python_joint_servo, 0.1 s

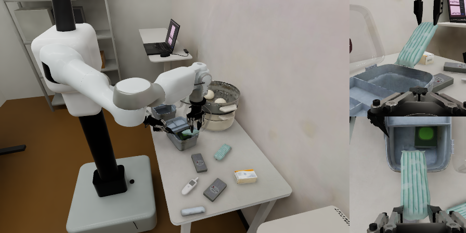R joints 20 41 -59 87 -4 -22 -83, 515 -235 190, 1 0 -100, 95 31 1, 38. L joints 60 -70 21 -93 -12 1 -10, 425 -126 98, 74 -64 -20, -65 -76 0, 0. Camera 268 -931 822, 16 79 -59, 98 -20 0
right.servo_j([0.345, 0.710, -1.035, 1.525, -0.062, -0.392, -1.457])
right.gripper.move(0.038)
left.servo_j([1.054, -1.215, 0.361, -1.622, -0.207, 0.011, -0.175])
left.gripper.move(0.000)

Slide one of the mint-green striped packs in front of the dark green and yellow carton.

right.servo_j([0.321, 0.734, -1.045, 1.523, -0.063, -0.407, -1.442])
right.gripper.move(0.024)
